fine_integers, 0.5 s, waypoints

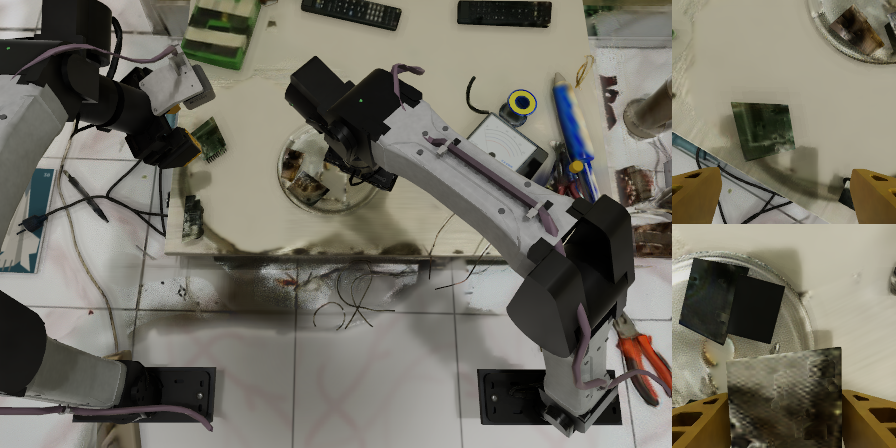R 346 -29 95, 23 -12 -97, -43 -90 0, 50. L 380 241 139, 22 -36 -91, -87 -49 -1, 65. Camera 83 16 743, 25 0 -97, 1 -100 0
34596,-2925,9521,29782,-6738,3932,4960,38048,24114,13935,24871,-14570,5582,6477

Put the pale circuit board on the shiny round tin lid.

34001,-1101,7071,28299,-10521,4306,795,38838,24967,11295,26415,-12311,5542,6482
